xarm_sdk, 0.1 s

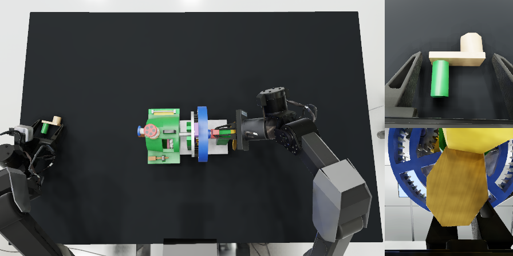R 411 -69 135, -1 85 -53, -100 -1 0, 14. L 450 483 15, 86 -18 -47, -21 -98 -1, 72. Camera 325 3 853, 14 0 -99, 0 -100 0
right.set_servo_cartesian([411.4, -68.8, 135.2, -179.5, 58.1, -88.8])
right.set_gripper_position(126)
left.set_servo_cartesian([450.1, 482.9, 14.8, -179.2, -61.8, -12.6])
left.set_gripper_position(654)

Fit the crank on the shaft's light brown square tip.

right.set_servo_cartesian([411.3, -68.5, 131.3, -180.2, 57.3, -89.3])
right.set_gripper_position(0)
left.set_servo_cartesian([455.7, 482.0, 9.0, -180.6, -61.4, -10.8])
left.set_gripper_position(657)
